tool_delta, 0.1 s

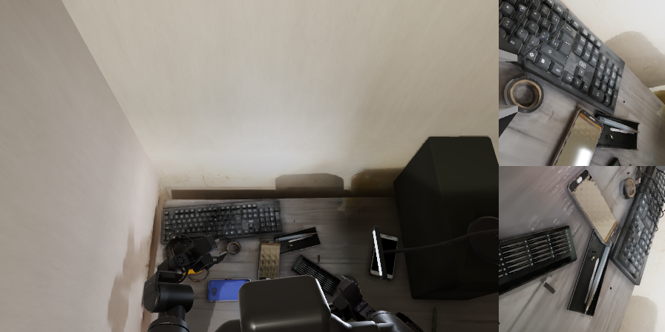R 228 1279 191, -47 67 58, 77 0 63, 107. L -129 1262 317, 56 70 44, 52 11 -84, 43. Camera 1336, -2 90 44, 100 2 0

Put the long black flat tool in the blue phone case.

R500500500 L476505487490489509501
